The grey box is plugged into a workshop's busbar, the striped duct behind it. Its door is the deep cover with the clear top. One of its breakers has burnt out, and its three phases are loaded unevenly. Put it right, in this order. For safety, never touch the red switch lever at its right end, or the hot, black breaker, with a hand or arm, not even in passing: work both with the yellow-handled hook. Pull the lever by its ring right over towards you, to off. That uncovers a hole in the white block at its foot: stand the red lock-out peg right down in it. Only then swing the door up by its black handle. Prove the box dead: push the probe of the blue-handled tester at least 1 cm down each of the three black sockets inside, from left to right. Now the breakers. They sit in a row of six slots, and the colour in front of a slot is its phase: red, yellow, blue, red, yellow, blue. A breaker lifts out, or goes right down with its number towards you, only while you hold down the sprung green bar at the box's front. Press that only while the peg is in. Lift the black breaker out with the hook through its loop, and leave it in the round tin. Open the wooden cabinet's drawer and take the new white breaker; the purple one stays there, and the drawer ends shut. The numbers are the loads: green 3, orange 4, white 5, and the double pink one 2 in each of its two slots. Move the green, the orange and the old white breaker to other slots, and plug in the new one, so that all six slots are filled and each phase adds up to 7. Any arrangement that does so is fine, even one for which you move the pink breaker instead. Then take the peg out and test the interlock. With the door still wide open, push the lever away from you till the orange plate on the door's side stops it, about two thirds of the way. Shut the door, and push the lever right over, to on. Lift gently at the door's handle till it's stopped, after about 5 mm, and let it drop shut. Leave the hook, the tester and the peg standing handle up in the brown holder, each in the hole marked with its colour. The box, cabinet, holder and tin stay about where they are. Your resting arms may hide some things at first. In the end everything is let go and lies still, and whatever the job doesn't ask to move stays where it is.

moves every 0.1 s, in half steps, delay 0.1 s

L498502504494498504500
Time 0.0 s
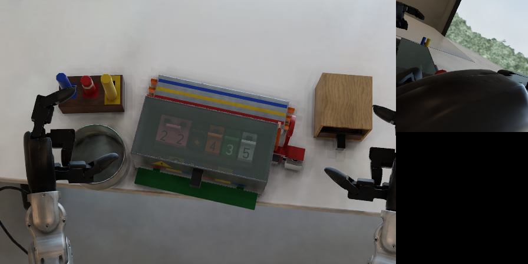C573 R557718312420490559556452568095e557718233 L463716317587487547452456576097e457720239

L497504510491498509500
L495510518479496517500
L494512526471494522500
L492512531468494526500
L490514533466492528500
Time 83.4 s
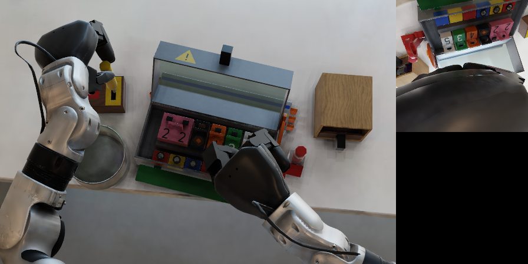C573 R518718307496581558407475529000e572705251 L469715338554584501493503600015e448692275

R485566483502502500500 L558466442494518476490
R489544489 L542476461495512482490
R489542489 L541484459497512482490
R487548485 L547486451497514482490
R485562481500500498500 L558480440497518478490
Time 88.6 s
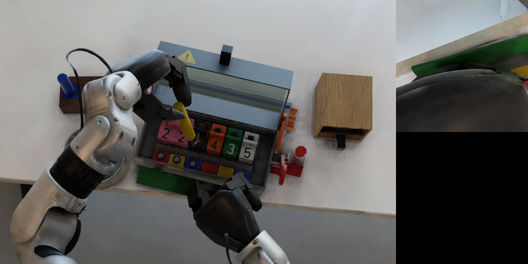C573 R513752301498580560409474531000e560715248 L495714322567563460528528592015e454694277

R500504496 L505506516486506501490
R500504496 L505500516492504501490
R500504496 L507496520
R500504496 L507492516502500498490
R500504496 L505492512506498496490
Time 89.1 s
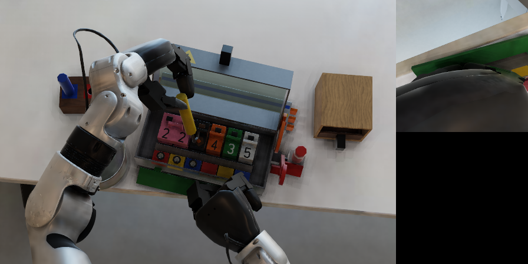C573 R513752301498580560409474531000e560715248 L496716326564561454529536588015e458691281

R500504496 L502486500516496493490
R500504496 L501482490521496491490
R500504496 L499478482527494490490
R500504496 L499476482528492492490
R500504496 L499474482528492492490
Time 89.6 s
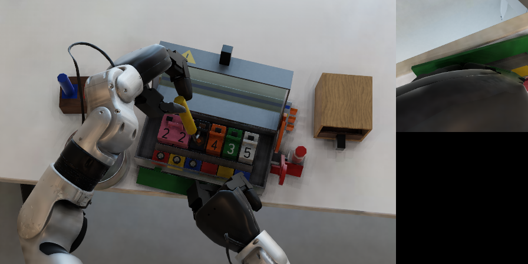C573 R513752301498580560409474531000e560715248 L495716324568563463527525593015e455695278

R500504496 L499472484530492492490
R500504496 L499468484528494492490
R500504496 L497464486526494492490
R500504496 L497452492518496495490
R500504496 L498442496512496497490
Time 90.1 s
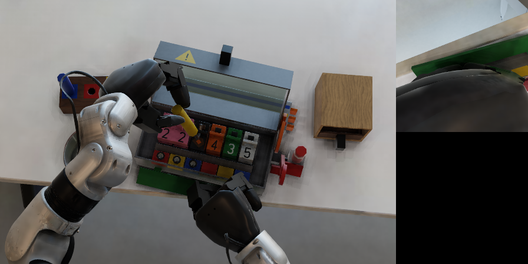C573 R513752301498580560409474531000e560715248 L495712320573565478523508597015e450699272

R500504496 L498432500506498498490
R500504496 L500430500
R500504496 L500444500
R500504496 L500458498
R500504496 L500476498
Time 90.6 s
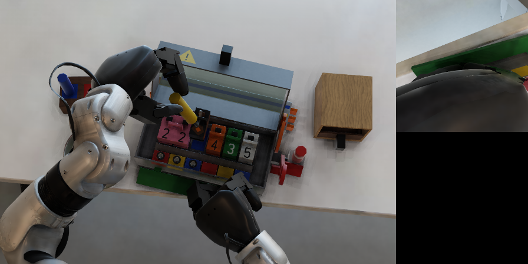C573 R513752301498580560409474531000e560715248 L495700320573565481521504598015e450693275

R500504496 L500486498
R500504496 L502490500
R500504496 L500490500
R500504496 L500492500
R500504496 L500492500
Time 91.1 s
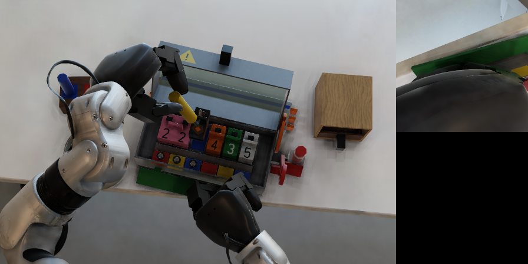C573 R513752301498580560409474531000e560715248 L495698320573565481521504598015e450692276

R500504496 L500492500
R500504496 L500494500
R500504496
R500504496
R500504496
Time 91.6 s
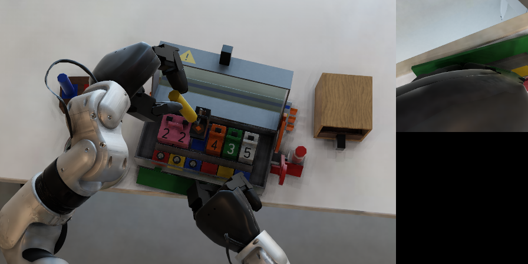C573 R513752301498580560409474531000e560715248 L495697320574565481522504598015e449692276

R500504496
R500504496
R500492496 L488496497500496500490
R500482496 L476490494500490500490
R500460498 L451488487500480500490
R500440504 L433490482498474500490
R499444508508500501500 L447494487500480500490
R504446506510500503514 L447500487500480498490
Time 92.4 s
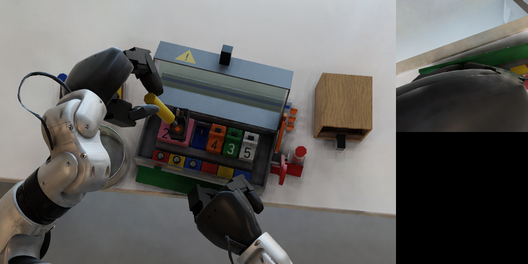C573 R513748298499583555408478532000e563712248 L486695318575566490510503599015e444691273

R512444503512498505506e529474514 L437508486500476498490
R510444505512498507500e527474516 L443508488500478500490
R520442499513496511507 L443508490500478500490
R534440492511494511507 L433516488500476500490
R532442498513496511505 L441516490500478500490
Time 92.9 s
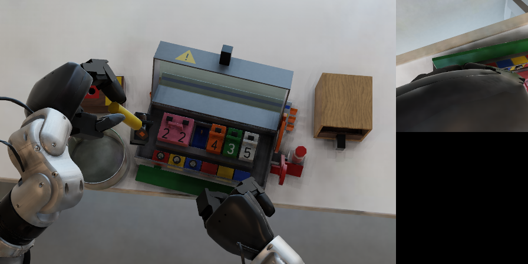C573 R518742295499583555406480529001e570707249 L473697315576565501495504600015e438692266

R532440496513494513512 L449512493504482500490
R544438495513492513512 L447514493504482502490
R558434494513492513510 L439520492502478502490
R556434502515490515520 L445518494504480502490
R561442510515490515518 L449516493504480504490
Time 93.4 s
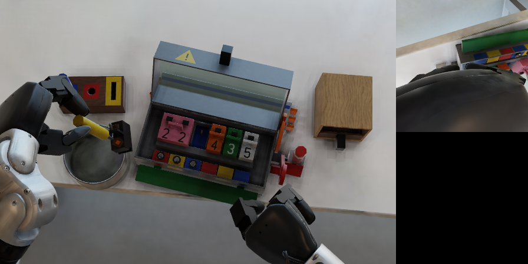C573 R530735291493583556406477523007e581695245 L462701312576564512480505598015e435696257

R565448516515492513515 L451518493502482504490
R566462528513492511525 L464524496502486502490
R569476540513494509522 L474530498502490502490
R569486548514496507517 L478534499500492502490
R564498560514500503514 L484540499498494504490
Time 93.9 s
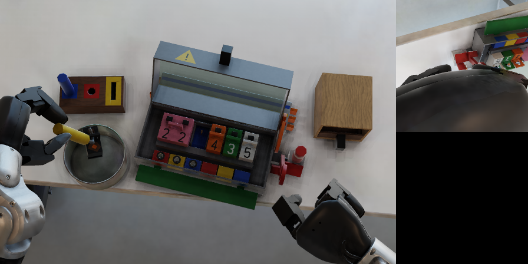C573 R545731293484581556406470516028e586683242 L455706311574564520471503596015e435700251

R561508568514502501511 L488544499
R559514574514502499508 L492550499
R555518577512506497507 L492548499
R549522579512508495506 L494546500
R547522577512510493505 L494544500496500502490
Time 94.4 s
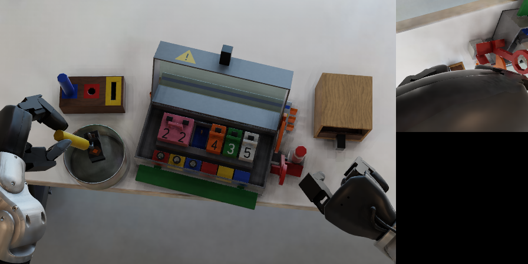C573 R556739304483581557406469516035e584688247 L454714311574564522469503595015e437704248

R543518571514510493505 L494542502492502501490
R540512564512510493505 L492538505488504501490
R531496546512506495505 L492534507482504499490
R524482533512504495505 L497530508478506497490
R514474523514504497500 L495526512472508496490
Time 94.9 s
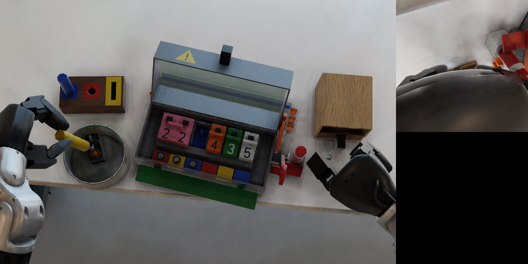C573 R561747312487581557406471520035e578695253 L453720314575564517471508595015e438705249

R508472524514502499500 L495524514470510494490
R508472524514502499500 L493524512465510492490
R510474523514502499500 L493524512465510492490
R507478520512502499500 L491526513463510492490
R505484514508502499500 L491526513463510492490
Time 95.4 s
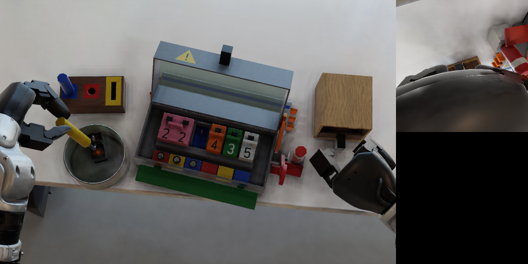C573 R562745314488580559406471519036e578695254 L452721319579562499479528594015e438699259

R501490508 L491528509461510492490
R500496504 L492528507462510494490
L495528490468510496490
L496526476476506500490
L500514466490502503490
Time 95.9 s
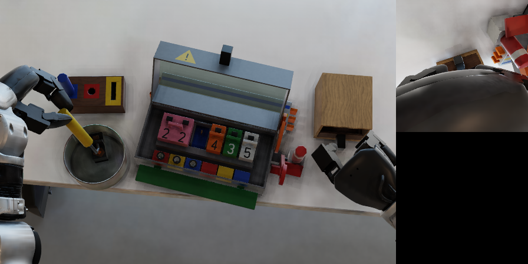C573 R562744315488578561406471519036e578695254 L452723322582554480489549586015e441693268

L504500464502498504490
L508482463514494505490
L510468469524492506490
L510462469533490508490
L510460469537488510490
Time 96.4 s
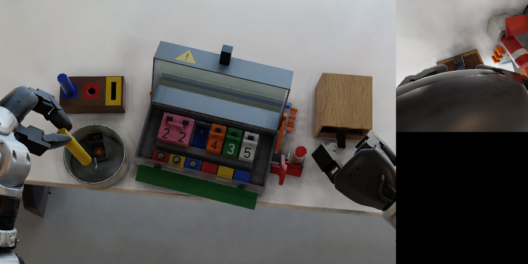C573 R562744315488578561406471519036e578695254 L452722314580558485484544589015e437696260

L508454467541488509490
L506452470541486511490
L501464482529490508490
L499468488523492509490
L497474490516492507490
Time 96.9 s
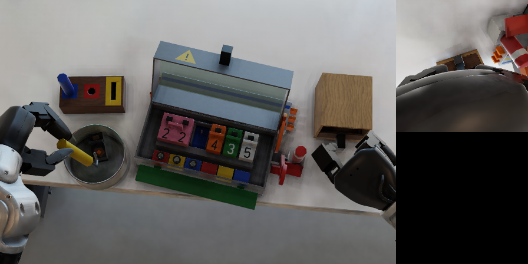C573 R562744315488578561406471519036e578695254 L455713308577564507476519595015e434700249

L497476488514492507490
L495480490510492505490
L495486490508492505490
L494496494504494504490
L494498494504496504490
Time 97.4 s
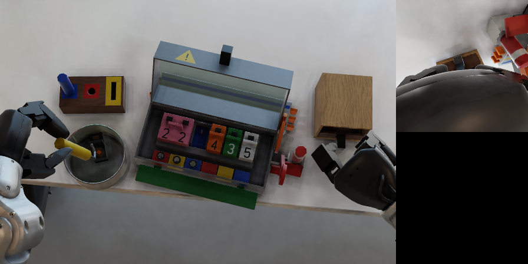C573 R562744315488578561406471519036e578695254 L455708307575564517472508596015e434700248

L492496495504496504490
L493492492504494504490
L494492494504494504490
L494498494500496504490
L494504496
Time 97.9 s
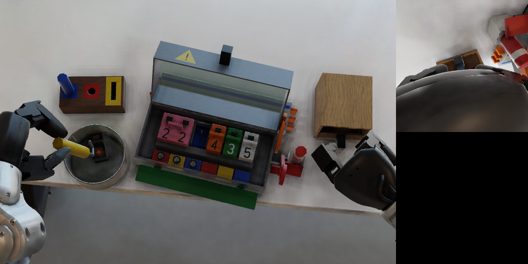C573 R562744315488578561406471519036e578695254 L455705306574564520471503596015e434700248

L494506498
L494508498
L494508496
L494508496
L496506498
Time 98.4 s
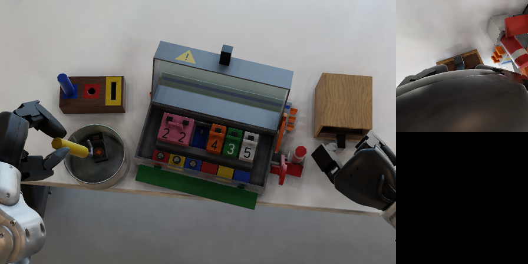C573 R562744315488578561406471519036e578695254 L455705306574564521470503595015e433699247

L498504498
L498506498
L498504498
hold
hold
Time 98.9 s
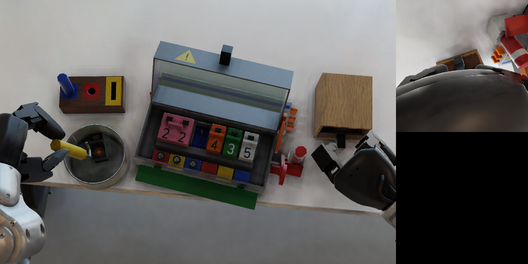C573 R562744315488578561406471519036e578695254 L455706305573565521470504595015e433699247

hold
R500504502498504506500 L514500507500506500490
R500506506497508510500 L527500512502514500490
R501514512497510514495 L551504521500526500490
R501520514497510514495 L568506526498534500490
R503516512497508510500 L559508520498530498490
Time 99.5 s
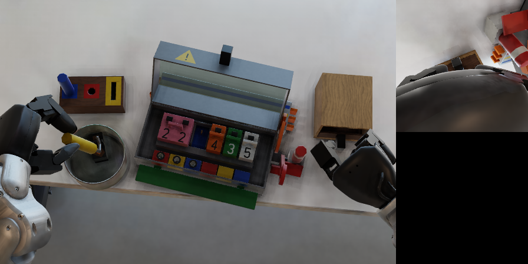C573 R561746317485578561409465523036e576697255 L460705308574566515479502598015e434699251

R507514512498506504500 L561512518496530498490
R503516514 L570510522496534498490
R501516512 L561504520498530498490
R506512506 L561508518496532498490
R506510502 L570508522498536498490
